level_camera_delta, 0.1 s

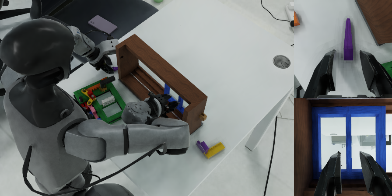R 79 936 604, 66 49 57, -66 1 75, 28. L -129 1037 809, 49 86 12, 25 -1 -97, 35. Camera 1054, 0 84 55, 100 0 0

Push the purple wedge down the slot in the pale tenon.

R500500500500500500501 L499504499499500501501
